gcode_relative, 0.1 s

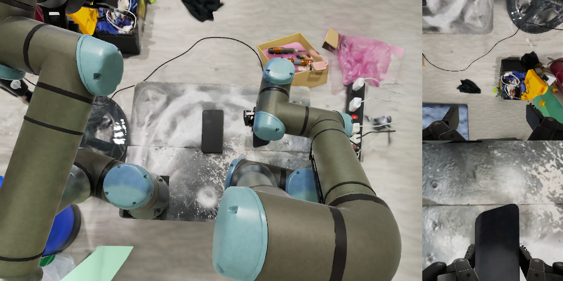R 235 -145 34, -12 0 -99, 3 100 0, 57. L 372 293 437, 51 0 -86, 0 100 0, 87. Camera -114 -3 981, 30 3 -95, 3 -100 -2

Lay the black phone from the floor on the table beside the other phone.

T1 G91 G1 X0.0 Y0.0 Z0.0 A0.0 B0.2 C-0.1 S16.7
T2 G91 G1 X0.0 Y0.0 Z0.0 A0.0 B0.0 C0.0 S87.3
